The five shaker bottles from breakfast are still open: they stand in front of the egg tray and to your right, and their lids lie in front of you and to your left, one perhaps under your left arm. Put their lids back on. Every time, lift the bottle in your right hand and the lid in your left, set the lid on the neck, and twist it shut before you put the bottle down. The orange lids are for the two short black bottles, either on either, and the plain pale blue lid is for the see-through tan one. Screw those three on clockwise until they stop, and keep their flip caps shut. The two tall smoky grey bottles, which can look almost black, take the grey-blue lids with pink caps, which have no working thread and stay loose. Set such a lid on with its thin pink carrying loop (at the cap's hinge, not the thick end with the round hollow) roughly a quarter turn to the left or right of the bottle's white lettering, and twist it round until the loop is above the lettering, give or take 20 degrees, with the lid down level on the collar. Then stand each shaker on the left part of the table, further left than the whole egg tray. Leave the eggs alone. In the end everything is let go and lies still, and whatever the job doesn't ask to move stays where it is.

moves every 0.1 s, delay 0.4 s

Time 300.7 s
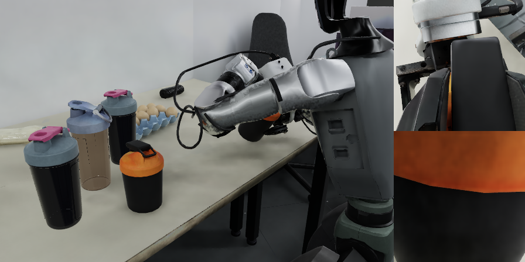C522 R540578467414506450454449573079e618567467 L555561462566555550524548416030e508546397

R500501501500500499514
R500501501500500499505
hold
R497497506499504502500 L496502501499497499472
R497497505499504502500 L496502501499497499472
R498498504 L498502500499498499472
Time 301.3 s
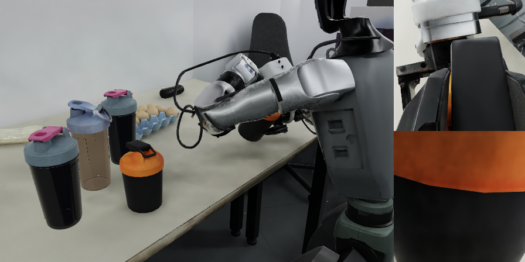C522 R541579466415507448452449571080e618567467 L556560461567555550522549416030e508546398

R499500503 L499498499
R499502502 L501494497
R498505503 L503488494
R497506503 L506483491
